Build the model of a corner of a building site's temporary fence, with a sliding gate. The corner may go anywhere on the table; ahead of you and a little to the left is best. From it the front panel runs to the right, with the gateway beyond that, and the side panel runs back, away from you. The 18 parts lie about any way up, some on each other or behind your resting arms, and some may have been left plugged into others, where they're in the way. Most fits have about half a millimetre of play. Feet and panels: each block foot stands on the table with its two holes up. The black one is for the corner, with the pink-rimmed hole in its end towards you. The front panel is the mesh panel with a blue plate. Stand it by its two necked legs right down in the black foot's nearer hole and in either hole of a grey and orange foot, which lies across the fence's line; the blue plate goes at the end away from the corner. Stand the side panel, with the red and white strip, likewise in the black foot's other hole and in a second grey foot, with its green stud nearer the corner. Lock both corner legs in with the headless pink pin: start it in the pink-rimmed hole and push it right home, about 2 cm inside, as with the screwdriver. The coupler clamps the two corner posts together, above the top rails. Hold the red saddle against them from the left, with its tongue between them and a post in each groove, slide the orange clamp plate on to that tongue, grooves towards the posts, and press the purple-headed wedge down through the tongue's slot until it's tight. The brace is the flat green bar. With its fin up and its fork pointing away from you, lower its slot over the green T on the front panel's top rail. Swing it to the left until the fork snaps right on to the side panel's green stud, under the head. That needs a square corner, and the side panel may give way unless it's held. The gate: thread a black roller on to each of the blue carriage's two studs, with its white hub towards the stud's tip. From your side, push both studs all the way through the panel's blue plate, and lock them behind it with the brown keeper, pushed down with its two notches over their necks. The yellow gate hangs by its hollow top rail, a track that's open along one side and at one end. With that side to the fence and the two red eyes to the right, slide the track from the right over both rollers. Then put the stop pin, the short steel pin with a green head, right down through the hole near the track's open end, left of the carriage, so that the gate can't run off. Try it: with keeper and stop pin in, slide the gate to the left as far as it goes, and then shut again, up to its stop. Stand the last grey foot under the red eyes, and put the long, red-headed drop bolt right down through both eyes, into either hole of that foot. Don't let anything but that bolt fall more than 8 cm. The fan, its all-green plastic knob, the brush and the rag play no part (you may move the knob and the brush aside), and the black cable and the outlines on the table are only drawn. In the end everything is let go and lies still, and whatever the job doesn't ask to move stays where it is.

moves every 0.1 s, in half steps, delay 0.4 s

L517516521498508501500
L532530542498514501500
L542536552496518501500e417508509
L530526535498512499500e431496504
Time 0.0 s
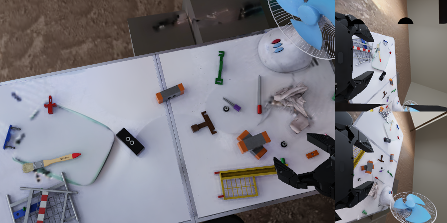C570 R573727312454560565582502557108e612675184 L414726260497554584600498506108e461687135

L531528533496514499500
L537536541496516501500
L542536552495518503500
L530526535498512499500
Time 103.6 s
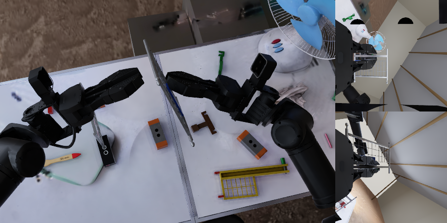C570 R495682337409459504481552583010e599712258 L482677336591478536520447417020e396671236

R486528490521508491491 L476556465497500520500
R486524490519506492491 L476554465499500518500e487504463
R489520493514504493491 L477554463499500518500e489504462
R491518494512504495491 L476552465497500518500
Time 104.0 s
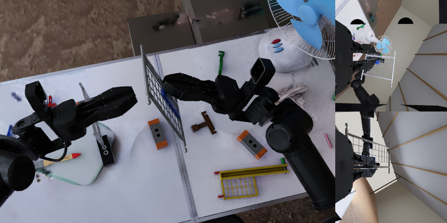C570 R494686336407464503488538592010e599713257 L477689329593491536527449418020e393670230

R491518494514504493491 L478552465497500518500
R489520493514504493491 L476556465497500520500
R491520496512504495491 L476556465497500518500
R489524493516506494491 L476554465499500518500
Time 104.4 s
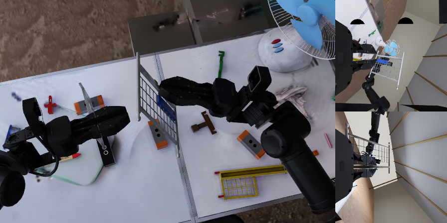C570 R492689335405469503495525597010e598713256 L472701322593504536534452419020e390670223

R487526493519506492491 L477556463499500518500
R486526490519506492491 L478554465497500518500
R487526493519506492491 L478556465497500518500
R487526493519506491491 L477556463499500520500e496504468
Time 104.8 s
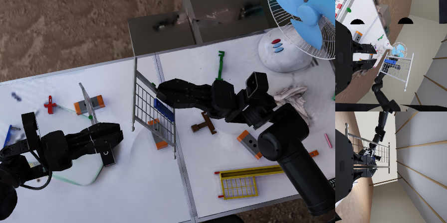C570 R490692334404473503499514599010e597714255 L468713314592518536540456420020e388668217

R487524493519506492491 L477556463497500518500e497506466
R487524493520508493491 L478552465497500518500
R487528493521508491491 L476554465497500518500
R487528493519506491491 L477554463497500518500
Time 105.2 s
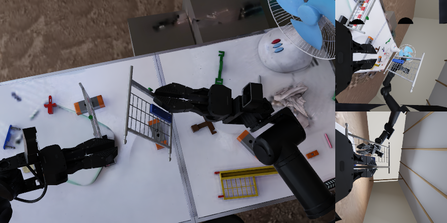C570 R488696333403478504504499600010e596714254 L463725307588532535546461420020e386668212

R487526493519508491491 L479556463497500518500
R486528492521508491491 L479556463499500518500
R486528490522506494491 L477556463497500518500
R487528493521508491491 L477556461497500518500
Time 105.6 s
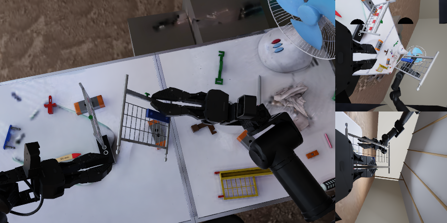C570 R486700331402483506509482598010e595715253 L458736299583544534551467420020e386668206

R487526494521508491491 L477556463497500520500
R487524493523508492491 L479556461497500520500
R484530492527510491491 L489532479499500510500
R482534489530510487491 L498510491
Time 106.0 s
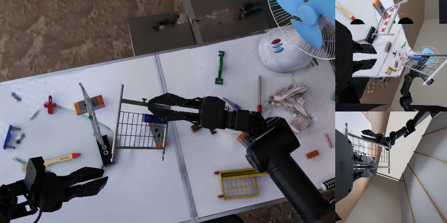C570 R484705330401488509513466593010e594716252 L453748292576555534555473421020e385667202

R481538487532510488491 L499498502
R482538489534512488491
R482538489532512488491
R486534490530510487491e505500495
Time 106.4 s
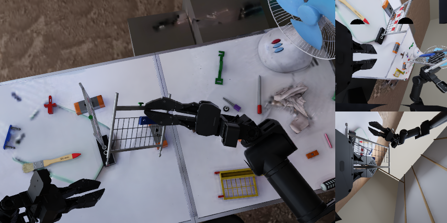C570 R481710329401493514516447583010e592716251 L450757286570563533557478421020e385666199

R487532493530510489491e509498496
R485534488530510487491
R483534487530510487491
R485528488530510489491
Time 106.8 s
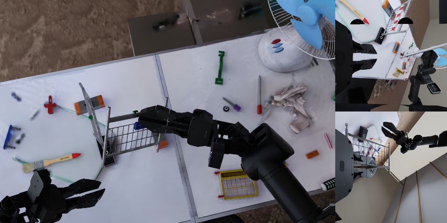C570 R478717327402498521516427566010e591717248 L450757286570563533557478421020e385666199

R487522493527508491491
R489520493522508494491e509498496
R489518493520508493491e513496497
R487524486521506491491
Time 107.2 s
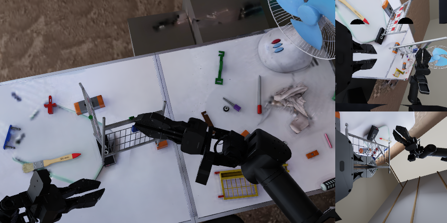C570 R475724326404501528513412546010e591717247 L449757286570563533557478421020e385666199

R485524488523506492491
R486524490523508492491
R486520490520508493491
R492510492511504497491e508498500
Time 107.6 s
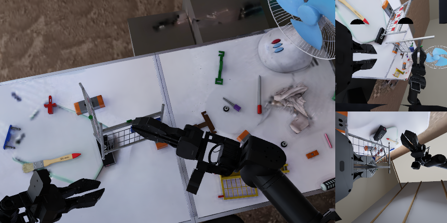C570 R473728325406501534509405529010e592717245 L449757286570563533557478421020e385666199

R492508492509502496491e513496506
R493510494512502495491
R491508494511502497491
R493508496511504497491
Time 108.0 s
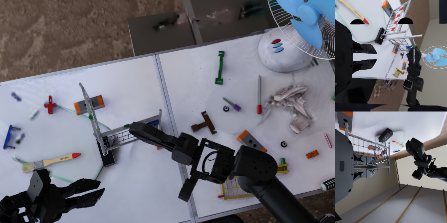C570 R471732324408501539505401514010e591718243 L449757286570563533557478421020e385666199

R491510494511504497491
R492510492509504498491
R493506494506502500491e507498506
R495504495e508496508
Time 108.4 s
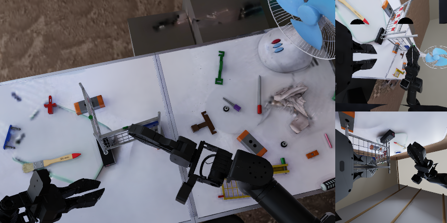C570 R471734323409501541501400506010e592717243 L449757286570563533557478421020e385666199

R497504497
hold
hold
hold
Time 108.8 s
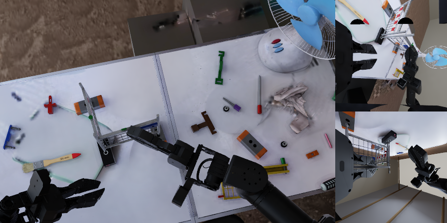C570 R470736322410500544500400500010e592717242 L449757286570563533557478421020e385666199

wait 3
R501502498
R501504498
R501510498
R501512498
R498512499
R498510499
R498512499e506498510
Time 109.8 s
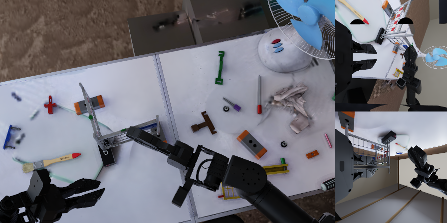C570 R469736322410500543500400500010e592717243 L449757286570563533557478421020e385666199

R500512500e505498512
R501514498
R500516500
R500514500
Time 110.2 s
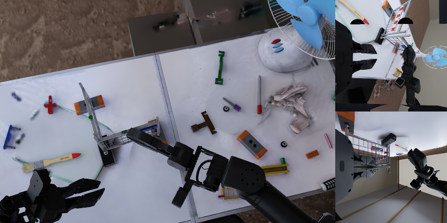C570 R469739322410500543500400500010e592717243 L449757286570563533557478421020e385666199

R498514499
R498510499
R498510499
R500510500
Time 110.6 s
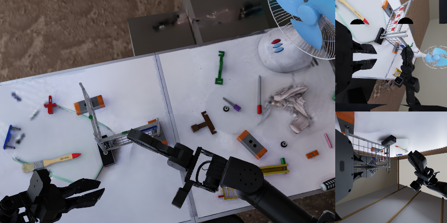C570 R469741322410500543500400500010e592717245 L449757286570563533557478421020e385666199

R500508500
hold
hold
hold
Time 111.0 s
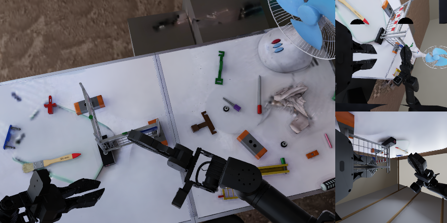C570 R469743322410500543500400500010e592717245 L449757286570563533557478421020e385666199

hold
hold
R500502500499500498514
R500502500499500498510
R500502500500500500508
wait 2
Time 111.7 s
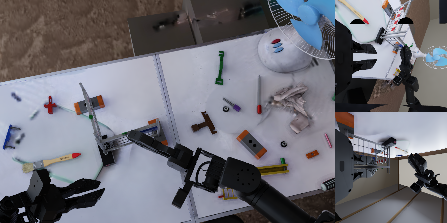C570 R469744322410500543500400500010e592717245 L449757286570563533557478421020e385666199

hold
hold
hold
hold
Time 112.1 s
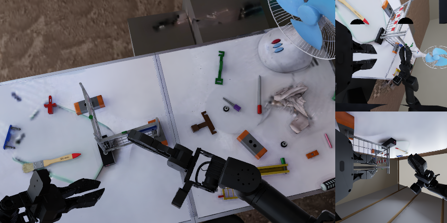C570 R469744322410500543500400500019e592717245 L449757286570563533557478421020e385666199

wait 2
R526500486
R552500475
R574508478490508499507
R577512489484514500507
R555510494487512501506
R555512502484516500500
R564510509477522500500
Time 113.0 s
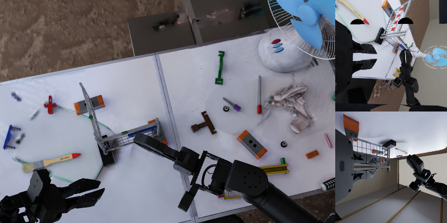C570 R475744319410500544501400501020e596716242 L449757286570563533557478421020e385666199

R577516508475526502500
R577516506472526503500
R551512501481516501500
R553508504483516502500
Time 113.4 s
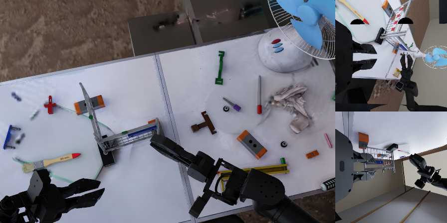C570 R487745319415505553502401512026e603713234 L449757286570563533557478421020e385666199

R566510509477522502500
R553510504484518500500
R553510504484518500500
R566512507477522502500
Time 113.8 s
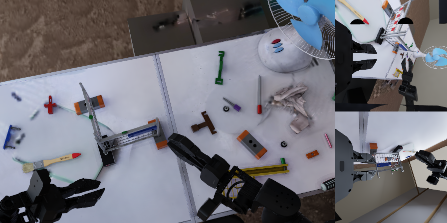C570 R499748321424513563506404527026e606709224 L449757286570563533557478421020e385666199

R552508506483518502500
R553508504483518502500
R564512507477522502500
R553508504482516499500e513480481
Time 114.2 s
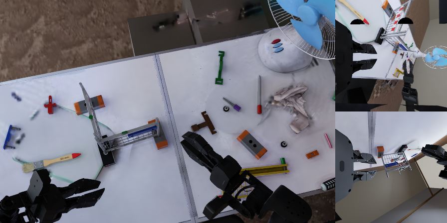C570 R510750322433522571512409539026e608706216 L449757286570563533557478421020e385666199

R553508504483516502500e515480483
R563510504477522502500
R551510503484518500500
R550504505483516502500e510484486
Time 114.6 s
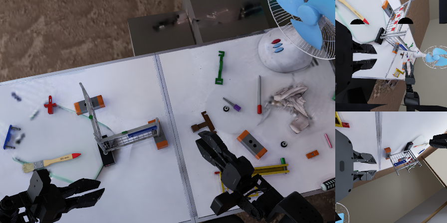C570 R521752324442531575519415550026e608703209 L449757286570563533557478421020e385666199

R566512507477522502500e513484489
R550506505484516500500
R549506503483516502500
R564510507477522502500
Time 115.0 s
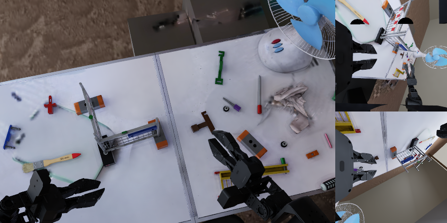C570 R531754325451541577527423558026e609700205 L449757286570563533557478421020e385666199

R552504506484518500500e511490499
R550502507485516502500e515492506
R561510504477520502500
R552506506484516500500
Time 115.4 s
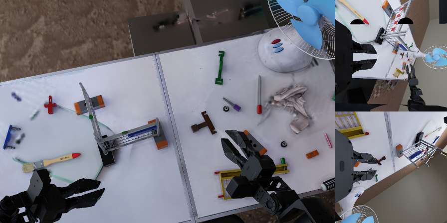C570 R542757326460552576536432564026e610698204 L449757286570563533557478421020e385666199

R549500509485516502500e506502510
R564506509479522503500e508506519
R548498513485516500500
R546498512485516500500
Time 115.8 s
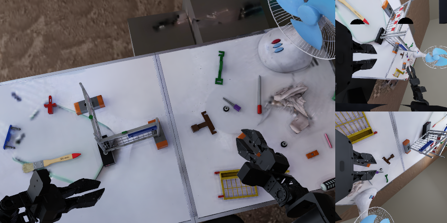C570 R554759327470562573545442568026e610698203 L449757286570563533557478421020e385666199

R561506510479522503500
R548498513487516501500
R548498515487516501500e512510534
R562508508477522502500e516514550
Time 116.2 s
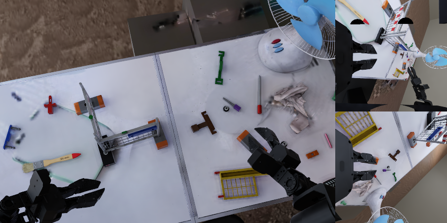C570 R564761327478571567554452569026e611699206 L449757286570563533557478421020e385666199

R548498513485516500500
R545494516487516501500
R560506508479522503500
R552500516485516500500
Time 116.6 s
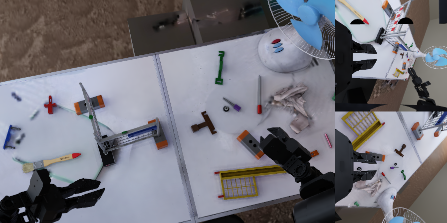C570 R575763328486580558564463567026e611702211 L449757286570563533557478421020e385666199

R550500515485516500500
R564508509479522503500
R552500516485516500500
R552500516485518500500
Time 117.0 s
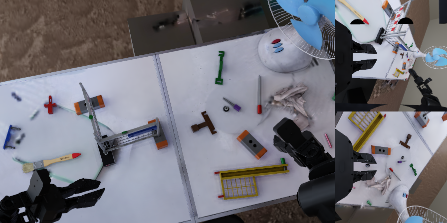C570 R585764329492587549573472563026e612704220 L449757286570563533557478421020e385666199

R562508508477522502500
R551502511485516500500
R554500516485516500500
R562510506477522502500
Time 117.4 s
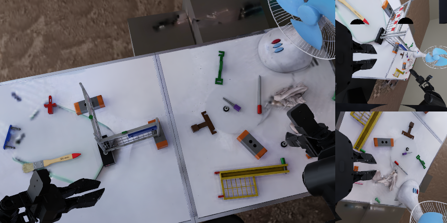C570 R595766330496592538580480556026e615705230 L449757286570563533557478421020e385666199

R551504511484518500500e467524547
R538512504481518503500e468518550
R544514505481518503500
R549508509484518500500
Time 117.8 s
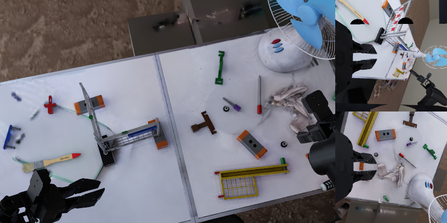C570 R607767332499597526587488548026e616705241 L449757286570563533557478421020e385666199

R531502508492510500500
R521504506492508500500
R524504502491510502500
R528502505492510500500
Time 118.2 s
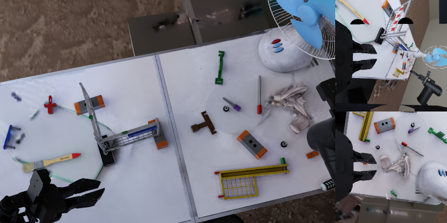C570 R616769332500599513593495538026e612707250 L449757286570563533557478421020e385666199

R520502503494506500500
R516500502494504500500
R514500502496504501500
R514500504496504499500
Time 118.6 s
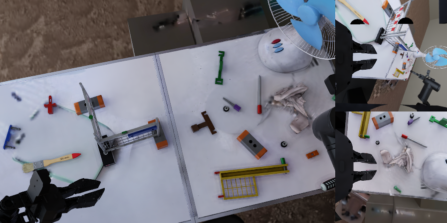C570 R621770333500600506595498532026e612706256 L449757286570563533557478421020e385666199

R512502501496506501500
R512500503496504501500
R512500503496504499500
R506498502
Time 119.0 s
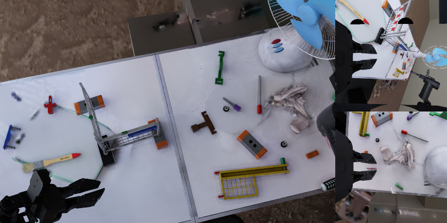C570 R624771333500600502596499529026e612704260 L449757286570563533557478421020e385666199

hold
hold
hold
R500514500
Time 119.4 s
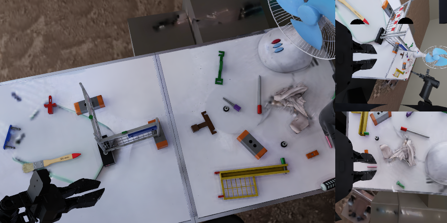C570 R626771334500600500597500526026e612703262 L449757286570563533557478421020e385666199

R500526500
R494530498
R496520501
R498516501
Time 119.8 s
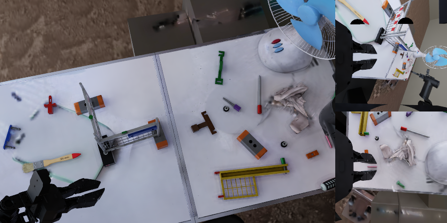C570 R626771334501600500597499526026e612704262 L449757286570563533557478421020e385666199

R499514502
R498512499
R498510499
R500510500
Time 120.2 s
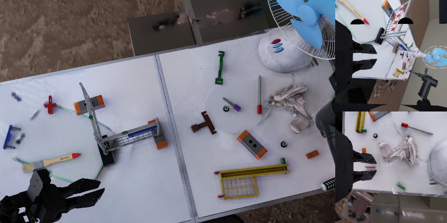C570 R626776334501600499597499526026e608706262 L449757286570563533557478421020e385666199

R500510500
R499510502
R498508501
R498504499501502502474
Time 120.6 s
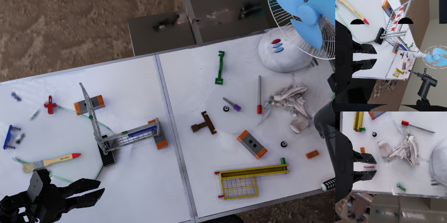C570 R626778334501600499597499526026e607707262 L449757286570563533557478421020e385666199

R500502500501502502474
R496502499499500502482
R497504497
R497504497
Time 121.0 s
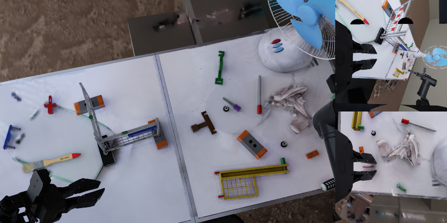C570 R626780334501600500597499526023e606708262 L449757286570563533557478421020e385666199

R497504497
R497504497
R497504497
R497504497
R499504498
R499504498
R497504497
R497504497
R497504497
R497504497
R497504497
R497504497
R497504497
R497504497
R497486497 L526490513501494496500
R497470497 L553482526502486492500
R504458501 L569476529501486488500
R488460499502496507495 L570478525501486488500
R470462496504492516495 L567478528503484488500
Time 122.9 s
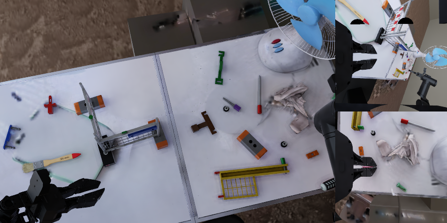C570 R626779334499600500597501525006e606707262 L450756287570563534558478422020e385667199

R465462493506492518495 L570476525503484488500
R462462494506492518495e537478479 L569476527503486488500
R458462493505490520495e536478481 L569474527501486488500
R460460494507490520495 L567476528501484488500e511534513
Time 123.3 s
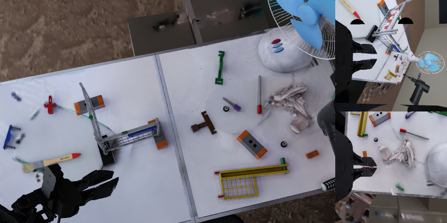C570 R623772334495600500596505527006e611704262 L461752294569558544566475429020e386668202

R458462493506490522495 L569474529503484488500e515538512
R455464492506490524495 L569476527503484488500
R456462495505490522495 L569474527503486488500
R455462496505492520495e518488488 L568476526501486488500
